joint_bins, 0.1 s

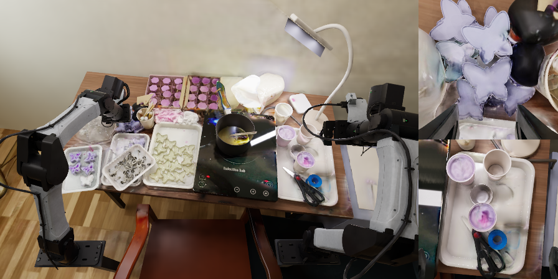R joints -13 77 98 -83 -6 -11, 278 -446 301, 47 -1 -88, -2 -100 0, 98. L joints -15 121 102 -48 -8 -19, 491 286 96, 41 2 -91, 8 -100 1, 46. Camera -119 -38 916, 53 -3 -85, -1 -100 3

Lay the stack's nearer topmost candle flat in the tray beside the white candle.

128 128 128 128 128 128 255 128 130 127 131 128 127 118
